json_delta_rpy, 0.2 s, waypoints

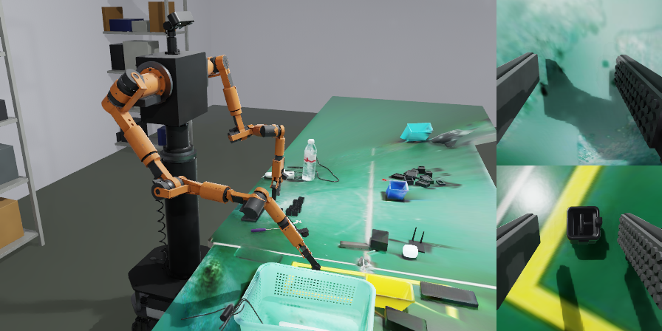R 684 -309 51, 50 28 -82, 50 -87 1, 55. L 398 216 34, -4 -5 -100, -1 -100 5, 54. Camera 935 -1682 909, -32 88 -34, 94 34 0

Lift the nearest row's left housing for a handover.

{"right": {"position": {"x": 0.5, "y": -0.6, "z": 0.5}, "rotation": {"roll": 0.0, "pitch": 0.0, "yaw": 0.4}, "grip": 0.77}, "left": {"position": {"x": 37.8, "y": -102.3, "z": 14.5}, "rotation": {"roll": 2.9, "pitch": -2.1, "yaw": -0.3}, "grip": 0.77}}
